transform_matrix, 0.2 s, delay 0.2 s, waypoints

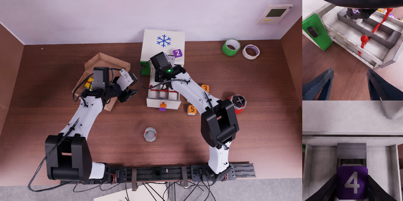R 466 -49 117, 53 -7 -84, -12 -99 0, 40. L 383 111 151, 41 -67 -62, -86 -52 0, 48. Camera 29 34 894, 36 -1 -93, -2 -100 0
right matrix: 0.838 -0.125 0.532 0.466 -0.105 -0.992 -0.067 -0.049 0.536 0.000 -0.844 0.117; gripper: 0.040
left matrix: 0.322 -0.855 0.406 0.383 -0.529 -0.518 -0.672 0.111 0.785 0.001 -0.619 0.151; gripper: 0.048

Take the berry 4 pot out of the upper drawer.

right matrix: 0.838 -0.117 0.532 0.469 -0.101 -0.993 -0.060 -0.047 0.536 -0.004 -0.844 0.146; gripper: 0.020
left matrix: 0.329 -0.852 0.407 0.384 -0.534 -0.523 -0.664 0.090 0.779 0.001 -0.627 0.152
